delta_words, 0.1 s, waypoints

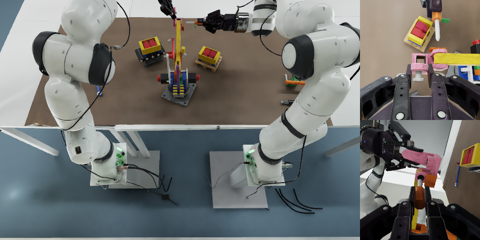R 82 687 830, -100 -5 0, -5 98 17, 17. L -42 666 859, 49 87 -4, 0 -5 -100, 27. Camera 982, -2 91 42, 100 2 0

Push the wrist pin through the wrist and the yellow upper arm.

R right 0 tipaway 1 close 16 L left 2 ccw 1 close 27
